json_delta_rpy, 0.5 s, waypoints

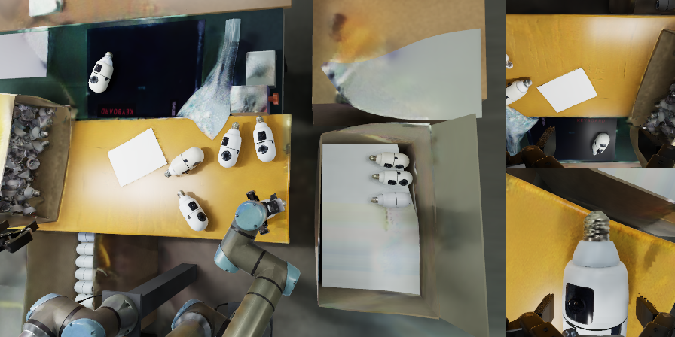R 408 -285 37, -3 8 -100, -93 -36 0, 88. L 377 307 409, 46 0 -89, -1 100 0, 88. Camera 487 -483 1192, 6 19 -98, 2 -98 -19

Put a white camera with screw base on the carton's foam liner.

{"right": {"position": {"x": 0.5, "y": -0.2, "z": -4.8}, "rotation": {"roll": 0.0, "pitch": 0.0, "yaw": -0.1}}}
